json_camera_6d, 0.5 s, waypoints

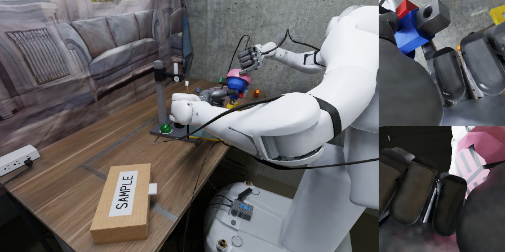R 187 -207 789, -86 48 -16, -10 15 98, 75, tips -53 -119 236, -53 -213 236, -13 -140 136, 7 -140 130, 21 -146 122. L 179 -124 777, 99 5 9, -9 6 99, 29, tips -60 151 219, -59 188 219, -25 149 130, -6 151 126, 10 156 118. Camera 546, 0 -86 -51
{"right": {"position": [0.187, -0.207, 0.789], "rotation": [-0.495, -0.865, 0.083, -0.097, 0.150, 0.984], "gripper": 0.075, "thumb": [-0.053, -0.119, 0.236], "index": [-0.053, -0.213, 0.236], "middle": [-0.013, -0.140, 0.136], "ring": [0.007, -0.140, 0.130], "little": [0.021, -0.146, 0.122]}, "left": {"position": [0.179, -0.124, 0.777], "rotation": [-0.044, 0.997, -0.068, -0.090, 0.063, 0.994], "gripper": 0.029, "thumb": [-0.060, 0.151, 0.219], "index": [-0.059, 0.188, 0.219], "middle": [-0.025, 0.149, 0.130], "ring": [-0.006, 0.151, 0.126], "little": [0.010, 0.156, 0.118]}}

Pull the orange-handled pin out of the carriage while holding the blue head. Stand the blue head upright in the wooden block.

{"right": {"position": [0.188, -0.207, 0.789], "rotation": [-0.495, -0.865, 0.082, -0.097, 0.149, 0.984], "gripper": 0.032, "thumb": [-0.053, -0.119, 0.236], "index": [-0.053, -0.213, 0.236], "middle": [-0.013, -0.140, 0.136], "ring": [0.007, -0.140, 0.130], "little": [0.021, -0.146, 0.122]}, "left": {"position": [0.180, -0.124, 0.777], "rotation": [-0.045, 0.997, -0.067, -0.090, 0.063, 0.994], "gripper": 0.050, "thumb": [-0.064, 0.142, 0.221], "index": [-0.064, 0.199, 0.221], "middle": [-0.025, 0.149, 0.130], "ring": [-0.006, 0.151, 0.126], "little": [0.010, 0.156, 0.118]}}
